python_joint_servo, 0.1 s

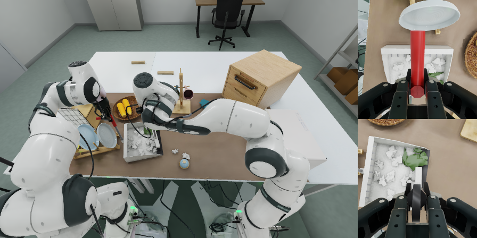R joints 23 18 41 -81 -27 112 48, 432 202 325, 36 16 -92, 36 -93 -2, 20. L joints 16 -28 -10 -124 -4 96 -94, 401 426 306, 0 0 -100, 97 24 0, 20. Camera -129 9 965, 63 3 -78, 3 -100 -2
right.servo_j([0.395, 0.319, 0.717, -1.410, -0.479, 1.961, 0.845])
right.gripper.move(0.020)
left.servo_j([0.282, -0.494, -0.183, -2.165, -0.076, 1.669, -1.647])
left.gripper.move(0.020)

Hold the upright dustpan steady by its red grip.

right.servo_j([0.568, 0.507, 0.676, -1.146, -0.582, 1.880, 1.004])
right.gripper.move(0.000)
left.gripper.move(0.000)
